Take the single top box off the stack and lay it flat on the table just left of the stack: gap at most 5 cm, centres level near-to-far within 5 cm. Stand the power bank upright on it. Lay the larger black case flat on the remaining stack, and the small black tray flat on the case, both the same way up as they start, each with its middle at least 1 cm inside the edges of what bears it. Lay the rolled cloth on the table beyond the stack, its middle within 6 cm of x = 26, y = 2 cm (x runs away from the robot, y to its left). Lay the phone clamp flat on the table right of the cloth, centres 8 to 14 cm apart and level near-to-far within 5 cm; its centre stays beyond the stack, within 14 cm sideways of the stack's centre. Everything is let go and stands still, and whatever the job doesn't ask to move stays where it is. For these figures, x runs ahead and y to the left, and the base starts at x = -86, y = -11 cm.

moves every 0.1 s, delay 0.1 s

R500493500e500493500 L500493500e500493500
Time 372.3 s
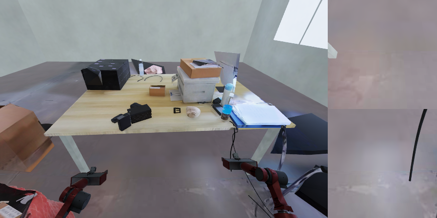C533 R609691388502567574600498499091e611656256 L395703373500566575600500501092e391659239 E500534

R500486500e500486500 L500484500e501486499
R501483500e500482500 L500481500e501482499
R501483500e500482500 L500481500e500482500
R500483500e500482500 L499481500e500482500
R500483500e500482500 L500481500e501482499
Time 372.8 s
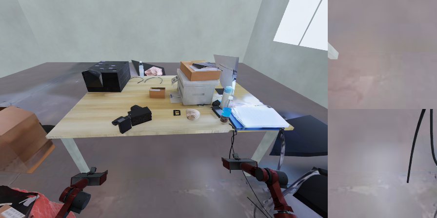C534 R614691386502567574600498499092e615656254 L400704372500567575600500500092e396659238 E500534

R500482500e500482500 L500481500e501482500
R500482500e500482500 L500481500e501483500
R500483500e500482500 L500482500e501483499
R500483500e500482500 L499482500e500482499
R500483500e500482500 L499481500e500482499
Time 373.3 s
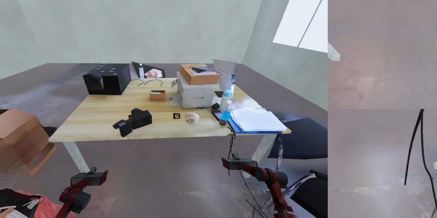C533 R610691389502567574600498499092e612656256 L396703374500567575600500501092e392659240 E500534

R500482501e500482501 L500481500e500482500
R500483500e500482501 L500481500e501482499
R500483500e500482500 L500481500e501482499
R500484500e500484500 L500483500e500484499
R500491500e500491500 L500490499e500492499
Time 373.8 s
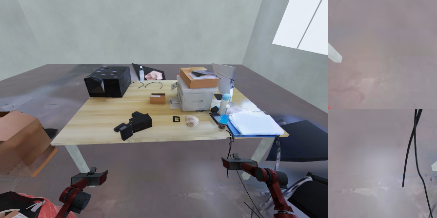C534 R612693393501567574600498500092e615659261 L397705376499567575600500502092e395662242 E500534

R500497500e500498500 L500496500e501498499
Re500500500 Le501500500
Re500500500 Le501500500
Re500500500 Le501500499
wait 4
R500495493 L500493495
R499490486499500500500 L499487491499501500500
R498482474496499500500 L499476482496504501500
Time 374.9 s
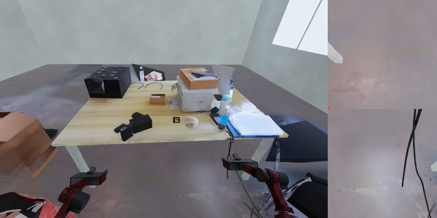C534 R610692384502567574600498499092e612659252 L396703371501567575600499500092e388661239 E500534

R498474462494498500500 L498465475494506502500
R498468454489496499500 L498459470489510503500
R497466450484494499500 L498456467484515504500
R498466449481493499500 L498456467481517504500
R498464449480493498500 L498453469480519504500
